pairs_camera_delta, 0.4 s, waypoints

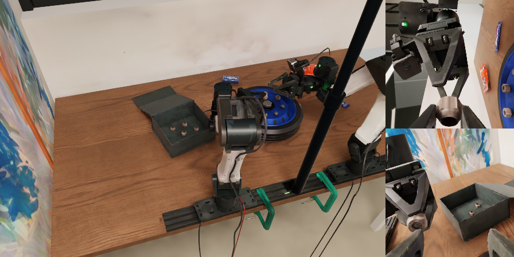R 297 -152 1121, -99 9 -8, -11 -49 86, 52. L 244 -109 1086, 88 -32 35, 0 73 68, 20. Camera 912, 0 -71 -70

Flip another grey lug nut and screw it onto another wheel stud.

R: position x=-1 y=+23 z=-23 rotation rx=+12.7 ry=-10.1 rz=-5.7 grip=+1 | L: position x=-1 y=-6 z=-2 rotation rx=+0.1 ry=-0.4 rz=-0.6 grip=-6
